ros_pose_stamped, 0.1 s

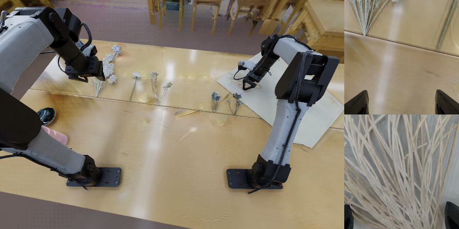R 477 -407 17, 3 5 -100, 76 -65 0, 87. L 351 321 188, 16 2 -99, 10 -100 0, 65. Camera -32 2 617, 46 1 -89, 1 -100 -1
right_pose: {position: {x: 0.4765, y: -0.4068, z: 0.0171}, orientation: {x: -0.908, y: -0.418, z: -0.024, w: 0.014}}
right_gripper: {position: 0.0871}
left_pose: {position: {x: 0.3507, y: 0.3212, z: 0.1880}, orientation: {x: -0.995, y: -0.049, z: -0.082, w: 0.006}}
left_gripper: {position: 0.0655}

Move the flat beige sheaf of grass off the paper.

right_pose: {position: {x: 0.4763, y: -0.4069, z: 0.0348}, orientation: {x: -0.906, y: -0.422, z: -0.020, w: 0.020}}
right_gripper: {position: 0.0842}
left_pose: {position: {x: 0.3505, y: 0.3213, z: 0.1882}, orientation: {x: -0.995, y: -0.049, z: -0.082, w: 0.006}}
left_gripper: {position: 0.0658}
